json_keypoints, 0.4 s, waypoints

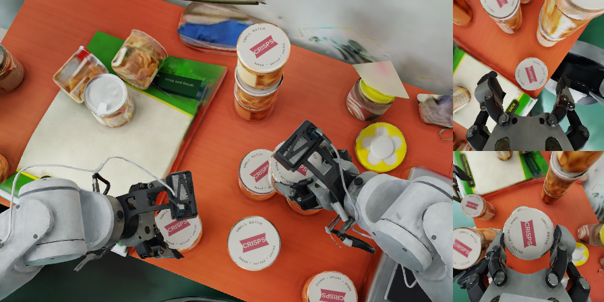R 440 -66 177, 37 60 -71, 86 -52 1, 88. L 318 120 124, 23 -51 -83, -92 -39 -1, 108. Camera 230 9 936, 27 5 -96, 20 -98 0
{"right": {"points": [395.6, -138.4, 261.7, 393.7, -37.9, 176.6, 486.5, -94.0, 177.4]}, "left": {"points": [290.7, 182.1, 223.7, 258.6, 95.4, 123.8, 376.9, 145.2, 125.0]}}

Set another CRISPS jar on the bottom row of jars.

{"right": {"points": [393.2, -138.0, 238.2, 409.5, -48.5, 152.9, 466.8, -84.2, 153.2]}, "left": {"points": [286.0, 181.0, 171.9, 252.3, 94.2, 72.4, 371.5, 144.1, 72.4]}}
